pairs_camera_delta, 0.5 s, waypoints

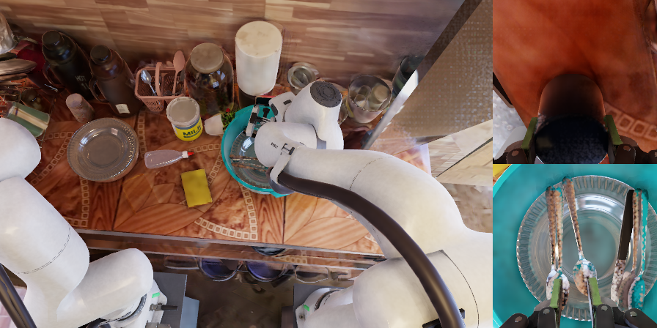R 79 -37 1058, -24 31 92, 23 -90 37, 29. L -765 99 1137, -3 40 91, 37 -85 38, 63. Camera 1150, 1 -37 -93

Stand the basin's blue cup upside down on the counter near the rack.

R: position x=+0 y=+0 z=+0 rotation rx=-0.1 ry=-0.1 rz=+0.0 grip=+1 | L: position x=-2 y=-7 z=+3 rotation rx=+1.6 ry=+1.5 rz=+0.0 grip=+21
